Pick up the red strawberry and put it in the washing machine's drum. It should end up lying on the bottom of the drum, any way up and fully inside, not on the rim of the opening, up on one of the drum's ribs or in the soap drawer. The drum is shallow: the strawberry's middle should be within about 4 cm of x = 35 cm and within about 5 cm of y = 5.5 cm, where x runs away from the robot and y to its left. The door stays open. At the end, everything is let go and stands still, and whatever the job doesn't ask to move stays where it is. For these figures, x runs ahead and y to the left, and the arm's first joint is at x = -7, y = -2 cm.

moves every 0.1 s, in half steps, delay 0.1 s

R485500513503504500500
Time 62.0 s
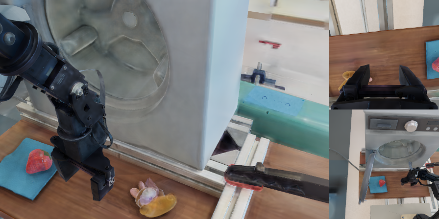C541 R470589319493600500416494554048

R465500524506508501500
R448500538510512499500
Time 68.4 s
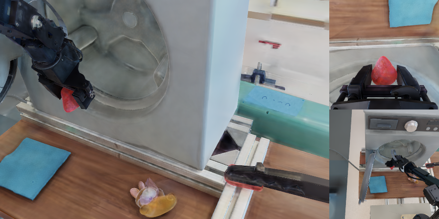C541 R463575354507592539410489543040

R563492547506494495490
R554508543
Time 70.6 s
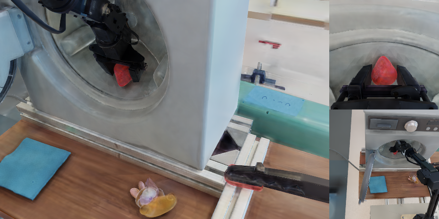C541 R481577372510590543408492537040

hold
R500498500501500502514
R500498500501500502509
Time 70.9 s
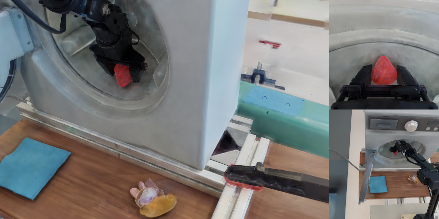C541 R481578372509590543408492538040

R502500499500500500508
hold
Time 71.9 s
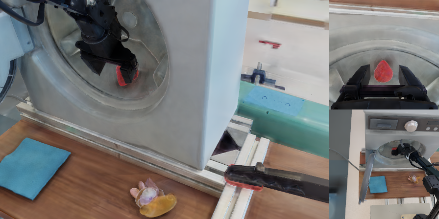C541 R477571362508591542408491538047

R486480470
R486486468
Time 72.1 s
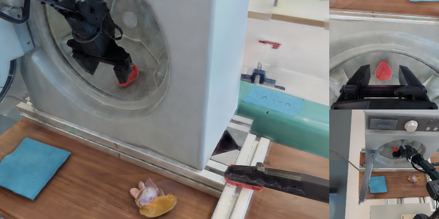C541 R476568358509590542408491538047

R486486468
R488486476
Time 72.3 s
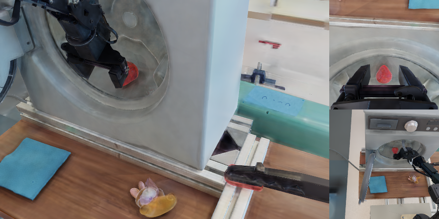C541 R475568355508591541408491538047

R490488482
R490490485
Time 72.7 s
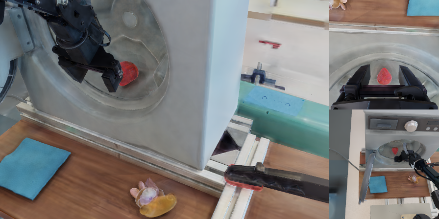C541 R473567351508591541408492538047

R490492488
R490492488
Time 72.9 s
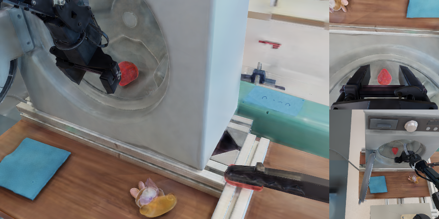C541 R473566349508591540408492538047

R494492492
R496494498
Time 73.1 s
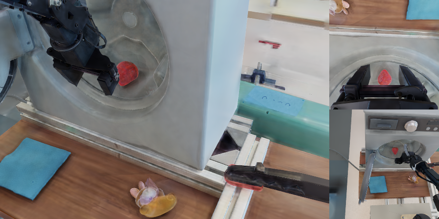C541 R473566348508591540408492538047

R496496501
R494498499
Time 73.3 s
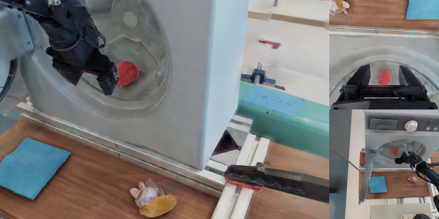C541 R472566348508591541408492538047

R496496501
R497496500
R498496501
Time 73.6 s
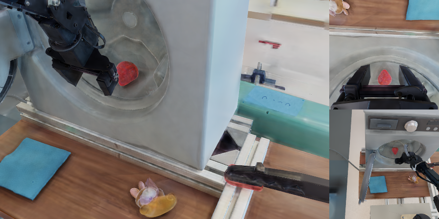C541 R472566348508591541408492538047

hold
hold
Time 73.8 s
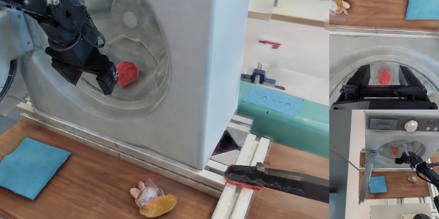C541 R472565348508591541408492538047

hold
hold
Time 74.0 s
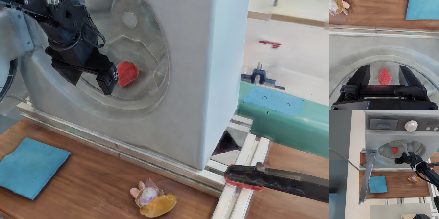C541 R472565348508591541408491538047

hold
hold
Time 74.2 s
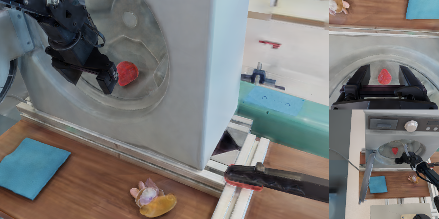C541 R472565348508591541408491538047

hold
hold
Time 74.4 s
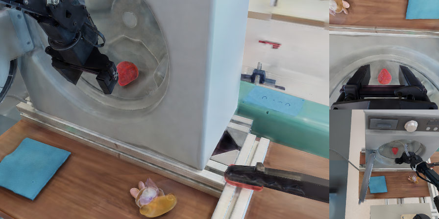C541 R472565348509591541408491538047

hold
hold
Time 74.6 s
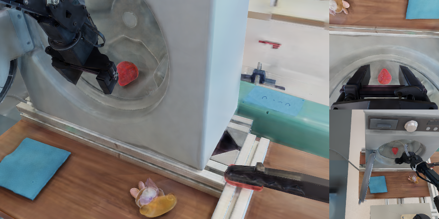C541 R472565348509591541408491538047

hold
hold
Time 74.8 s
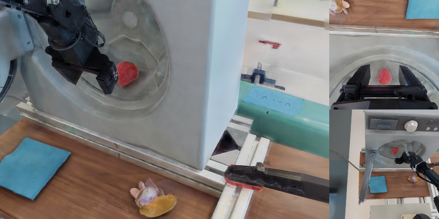C541 R472565348509591541408491538047

done
